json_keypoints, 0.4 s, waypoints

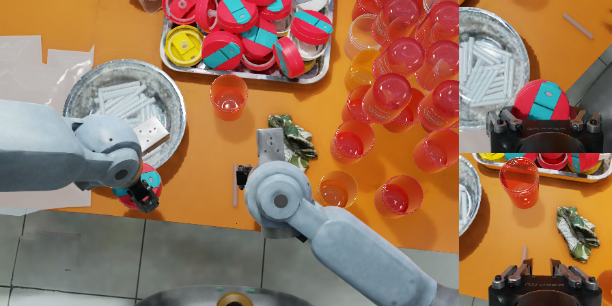R 395 -36 101, 30 7 -95, 12 -99 -4, 27. L 349 182 121, 0 0 -100, -77 -63 0, 81. Camera 171 4 1228, 22 1 -98, 5 -100 0
{"right": {"points": [359.2, -45.0, 215.6, 392.3, -13.1, 102.3, 398.1, -59.6, 100.6]}, "left": {"points": [348.7, 182.5, 240.9, 309.8, 149.8, 121.0, 388.2, 214.1, 120.9]}}

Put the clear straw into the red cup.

{"right": {"points": [412.2, 0.1, 166.3, 414.6, 23.5, 46.6, 416.5, -21.1, 46.2]}, "left": {"points": [347.8, 193.2, 243.9, 314.4, 165.0, 123.8, 382.7, 220.8, 124.1]}}
